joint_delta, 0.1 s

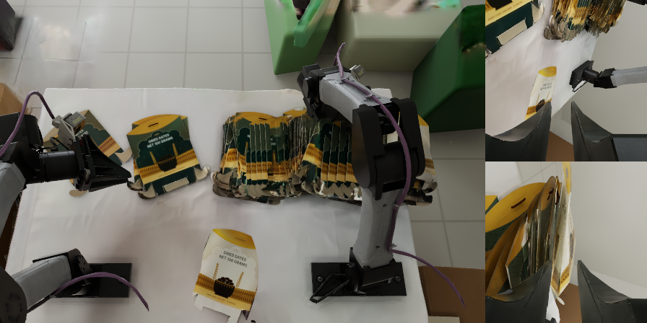R joints 13 124 84 -66 66 24, 344 -383 97, 9 -91 -40, -7 -41 91, 27. L joints 14 72 43 -50 59 -13, 207 206 156, 29 -81 -50, 19 -47 86, 20. Camera -32 -33 898, 34 -2 -94, 0 -100 2

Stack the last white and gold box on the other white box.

R484494493517502466499 L500500500500500500501
